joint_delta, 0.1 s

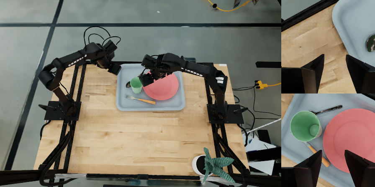R joints -18 115 112 -71 7 40, 160 -46 188, 22 21 -95, 52 -85 -7, 35. L joints 47 95 77 -60 -3 -17, 251 227 135, 18 -9 -98, -45 -89 0, 34. Camera -312 15 1039, 40 1 -91, 2 -100 0

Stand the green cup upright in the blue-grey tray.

done
